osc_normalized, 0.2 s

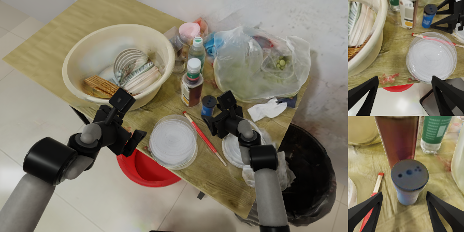R 604 -2 44, 65 58 -49, 66 -75 -2, 67. L 483 229 167, 55 -41 -72, -60 -80 0, 81. Base. Camera 235 98 708, 46 3 -89, 6 -100 -1

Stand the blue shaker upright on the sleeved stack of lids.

[0.106, 0.062, -0.041, 0.009, -0.005, -0.003, -0.52, 0.000, 0.000, 0.000, 0.000, 0.000, 0.000, -0.82, 0.000, 0.000, 0.000]
